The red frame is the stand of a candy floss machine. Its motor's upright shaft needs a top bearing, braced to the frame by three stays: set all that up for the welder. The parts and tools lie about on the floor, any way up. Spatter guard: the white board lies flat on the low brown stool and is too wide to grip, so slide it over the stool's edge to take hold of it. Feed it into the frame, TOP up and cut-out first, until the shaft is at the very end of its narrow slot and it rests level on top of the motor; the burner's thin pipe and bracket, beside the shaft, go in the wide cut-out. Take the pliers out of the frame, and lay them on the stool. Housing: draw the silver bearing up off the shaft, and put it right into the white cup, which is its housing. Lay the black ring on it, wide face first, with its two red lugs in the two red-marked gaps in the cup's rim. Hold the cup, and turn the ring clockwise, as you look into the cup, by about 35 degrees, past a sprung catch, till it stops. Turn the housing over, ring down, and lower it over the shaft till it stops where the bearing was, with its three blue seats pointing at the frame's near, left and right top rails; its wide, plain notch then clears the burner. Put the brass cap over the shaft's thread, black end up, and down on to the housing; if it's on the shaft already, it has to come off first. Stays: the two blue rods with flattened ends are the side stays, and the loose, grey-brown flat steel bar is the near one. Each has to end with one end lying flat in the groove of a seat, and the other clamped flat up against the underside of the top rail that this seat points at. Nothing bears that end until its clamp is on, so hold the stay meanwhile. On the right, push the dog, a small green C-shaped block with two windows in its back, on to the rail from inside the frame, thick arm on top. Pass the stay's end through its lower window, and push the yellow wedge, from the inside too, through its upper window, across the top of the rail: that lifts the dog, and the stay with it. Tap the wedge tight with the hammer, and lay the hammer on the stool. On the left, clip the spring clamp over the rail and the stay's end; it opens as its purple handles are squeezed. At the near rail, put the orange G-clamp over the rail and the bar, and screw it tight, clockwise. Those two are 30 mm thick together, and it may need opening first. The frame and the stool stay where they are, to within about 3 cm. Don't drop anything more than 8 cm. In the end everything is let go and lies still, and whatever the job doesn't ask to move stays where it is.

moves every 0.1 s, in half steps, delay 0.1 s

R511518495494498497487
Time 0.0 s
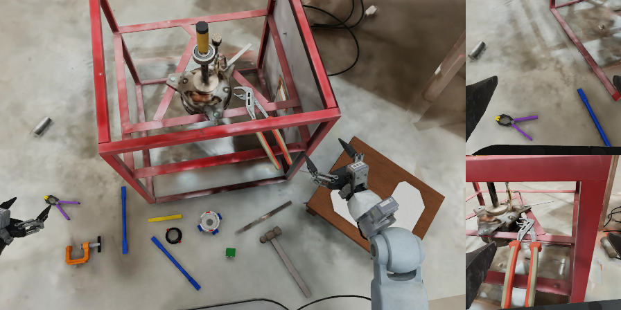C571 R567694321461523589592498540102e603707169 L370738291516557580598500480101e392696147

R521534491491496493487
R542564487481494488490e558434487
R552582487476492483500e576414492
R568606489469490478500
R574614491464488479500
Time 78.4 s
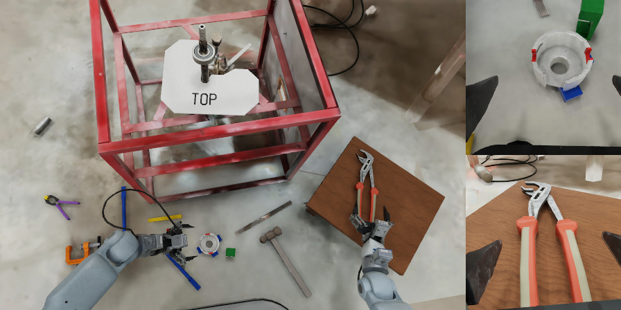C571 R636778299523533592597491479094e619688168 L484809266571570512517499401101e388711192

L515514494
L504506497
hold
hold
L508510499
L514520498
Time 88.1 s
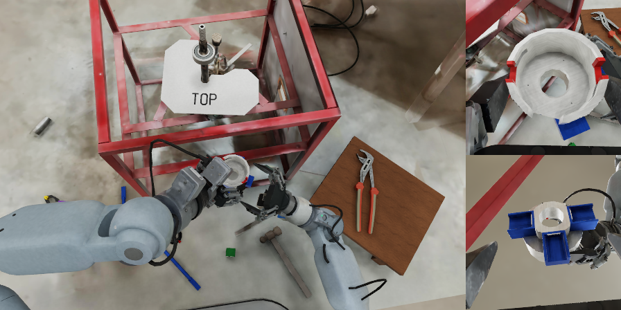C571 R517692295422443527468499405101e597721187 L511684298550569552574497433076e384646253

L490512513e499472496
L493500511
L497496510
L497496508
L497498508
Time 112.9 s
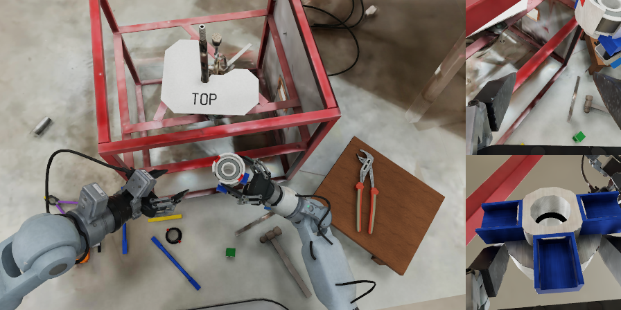C571 R506682300422444528467499406076e590725192 L478691294560560553573487433072e362641198

L482642496489512507500
L481644490489516507500
L472638486491520507500
L464638481493522509500
L456634478495524509500e501530522
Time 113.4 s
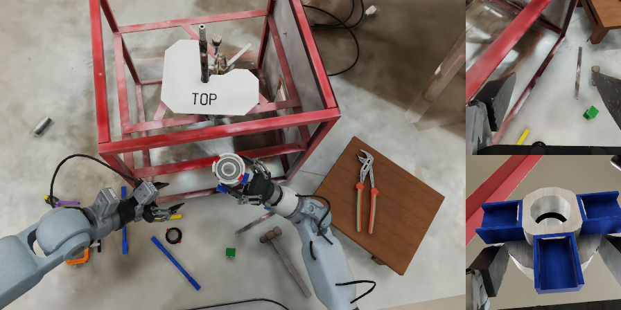C571 R506682300422444528467499406076e590725192 L473724292563566541562488423072e362644204

L453634474495526509500e503534523
L451630475497526510500
L451628474496528512500
L452630470496528514500
L453632470498526514500e512538546
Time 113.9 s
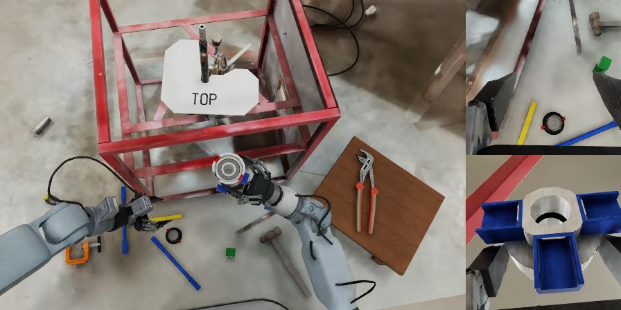C571 R506682300422444528467499406076e590725192 L462756286565572523541492409072e363650213

L460634467500526516500e516548546
L466632467500526516500
L474628470500526516500
L472630468500526516500
L476620469500522516500e527562538
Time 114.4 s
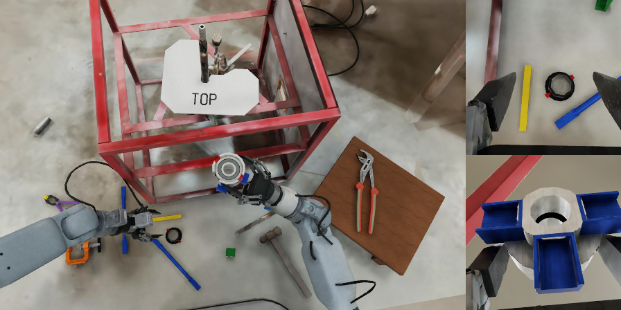C571 R506682300422444528467499406076e590725192 L454788278559581509518498402072e368660226

L478610471502518516500e525564525
L498582484501510508500
L511558491499506504500
L510538497
L508526497
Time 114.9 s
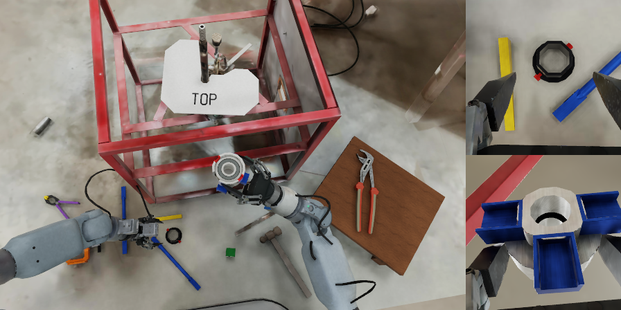C571 R506682300422444528467499406076e590725192 L452810273551586503506500400072e374671234

L504514499
L502506498
hold
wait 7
L506510501
L512520500500502500500
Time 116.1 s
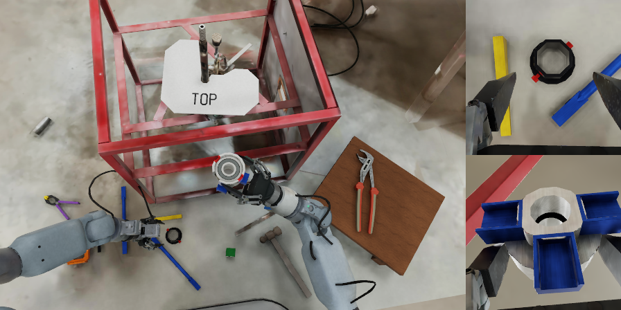C571 R506682300422444528467499406076e590725192 L453813273551586503506500400072e376674236

L519534496
L522546499
L521544497
L516538498
L512530500
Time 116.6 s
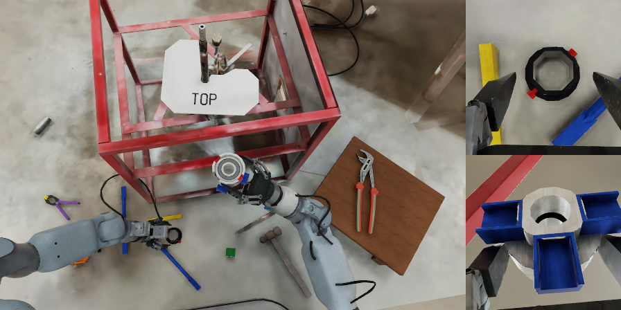C571 R506682300422444528467499406076e590725192 L458821273552586502505500400072e381680239

L512524502
L506514501
L500504500e499508492
Le497504492
hold
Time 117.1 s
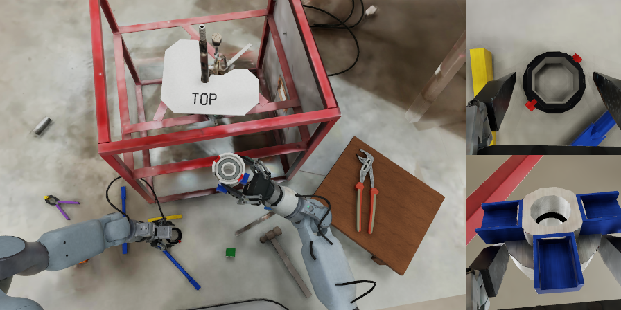C571 R506682300422444528467499406076e590725192 L460825273552586503505500400072e384684240

hold
hold
L498500498500500500460
L498500498500500500460
L498500498500500500460
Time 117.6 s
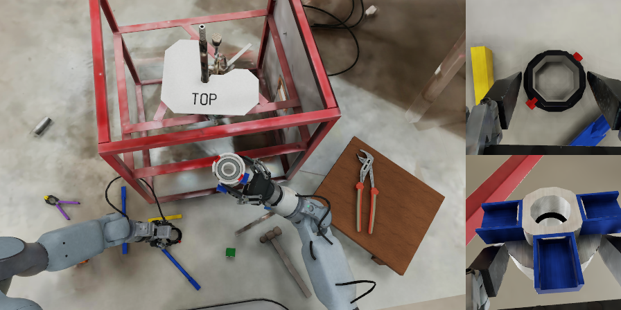C571 R506682300422444528467499406076e590725192 L460825273552586503505500400054e383684240

L498500498500500500460
L500500498500500500460
L500500500500500500460
L500476500
L500450498
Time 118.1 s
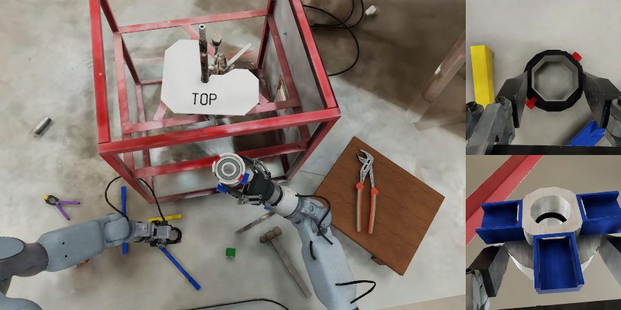C571 R506682300422444528467499406076e590725192 L460825273551586503505500400048e383683240

L504434502
L510432503
L508460501
L506484501
L504496501
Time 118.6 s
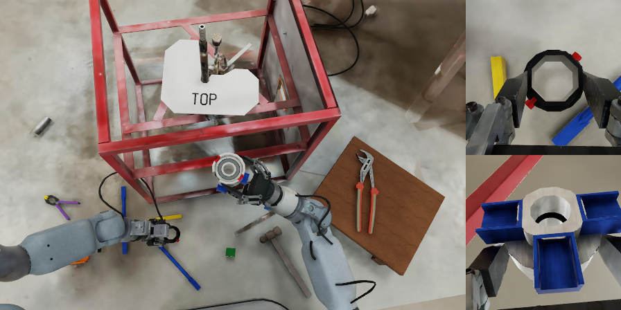C571 R506682300422444528467499406076e590725192 L460813273551586503505500400048e378676237

L502498500
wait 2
L506492499501508506490
L511488495505512511490
L523470493510524517490
L526460485513534524490
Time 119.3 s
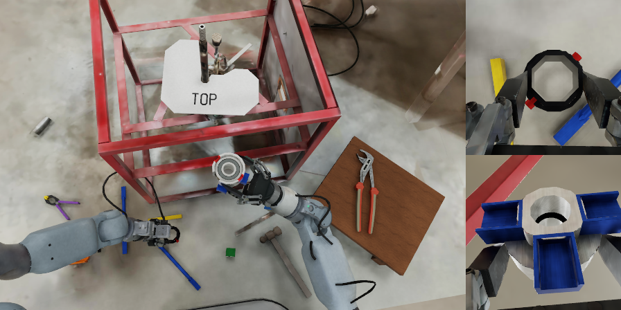C571 R506682300422444528467499406076e590725192 L460812272545589502499503400048e378674239

L527436481517542522490
L514424474520548521490
L492402471517550510490e470432480
L476386471514552502490e451422445
L462376483509542491490
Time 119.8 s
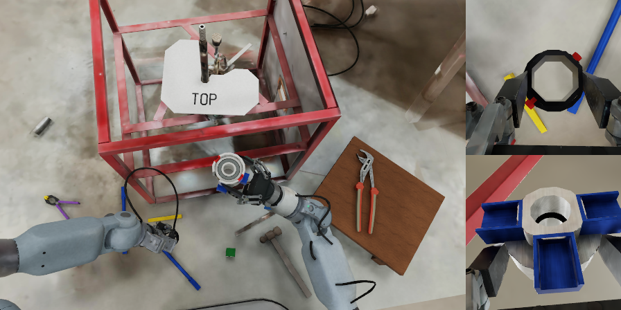C571 R506682300422444528467499406076e590725192 L460794267530595501457515411048e376661240

L465370491504536482490
L463368509501526480490
L469366520495520479490
L480364532491514479490e480482433
L484366542491508479490e488494454
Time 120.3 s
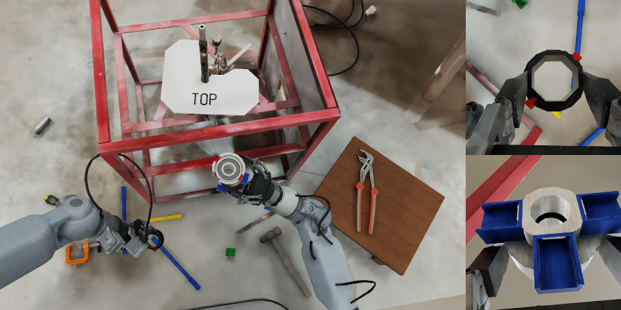C571 R506682300422444528467499406076e590725192 L452761264545589488437521425048e365645220

L498368546488500480490
L504368547488496484490
L516368548487494488490
L522372547485492490490
L533374545487488494490e510484530
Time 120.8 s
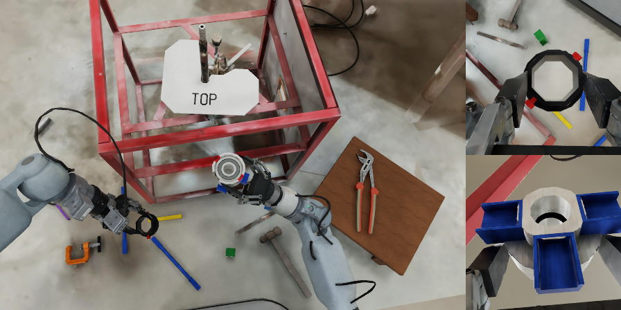C571 R506682300422444528467499406076e590725192 L454727271558578476441520421048e365640217

L539378545488484498490e511484528
L553376541488480498490
L555382541488478500490
L562384538491474505490
L566384539493470509490
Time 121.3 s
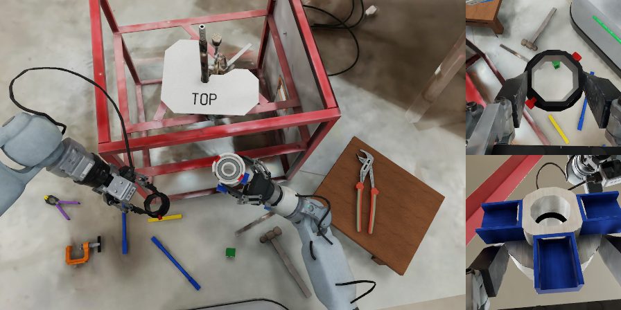C571 R506682300422444528467499406076e590725192 L466697281564574476457508410048e368633225

L574388538494468511490
L580394539496464514490
L581416543500458516490
L582434549501456520490
L564464536502468518490
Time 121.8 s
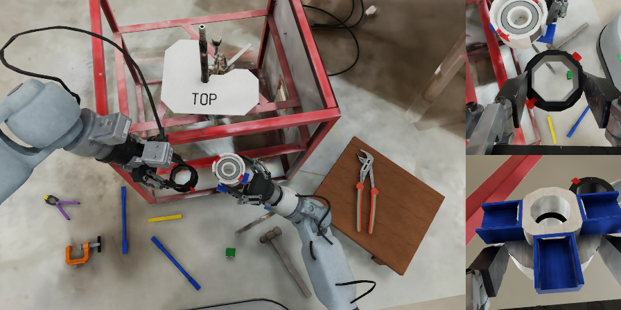C571 R506682300422444528467499406076e590725192 L486672292559580494492499400048e377618233

L545482530502478512490
L521496525501482510490e548412488
L512498520503488508490e542430487
L502498512501494504490
L499498508
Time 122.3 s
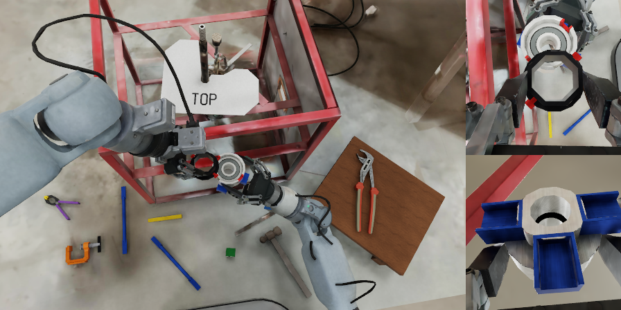C571 R506682300422444528467499406076e590725192 L495669297552585504508500400048e388600235

L499498504
hold
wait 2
L518506502
L536512505
L546518504
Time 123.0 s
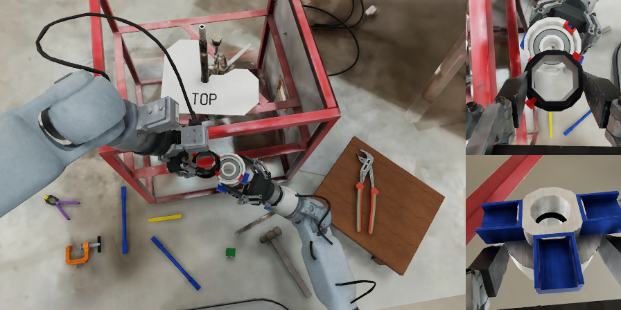C571 R506682300422444528467499406076e590725192 L497669298552586505509500400048e390598236

L546518504e541468513
L544518504e545462508
L535520507
L522522505
L510526501e520482499
